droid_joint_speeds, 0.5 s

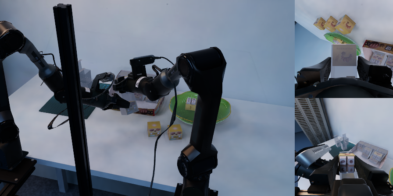R joints 43 86 -37 -8 -29 8, 297 12 213, 62 72 -32, 73 -67 -8, 42. L joints -39 94 -27 20 -40 -43, 269 7 132, 52 -73 -44, 55 68 -48, 47. Camera -732 -358 803, 82 23 -52, 26 -96 0

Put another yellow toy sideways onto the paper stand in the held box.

[-0.02, 0.08, 0.02, -0.01, -0.09, 0.00, 0.68, 0.00, 0.00, 0.00, 0.00, 0.00, 0.00, 0.63]
